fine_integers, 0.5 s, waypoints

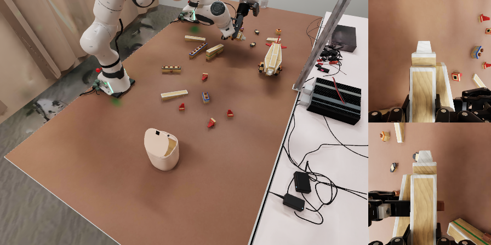R 465 85 179, 1 71 -71, 2 -71 -71, 32. L 492 131 175, 2 -72 -69, 0 -69 72, 32. Camera 861 -1146 848, -33 52 -78, 87 50 -3
46544,8499,17882,-23534,-264,-181,3191,49233,13129,17512,23337,103,209,3210

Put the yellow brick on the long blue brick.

46281,8350,17057,-23596,-291,-37,23,48915,13299,17177,23514,201,-25,0
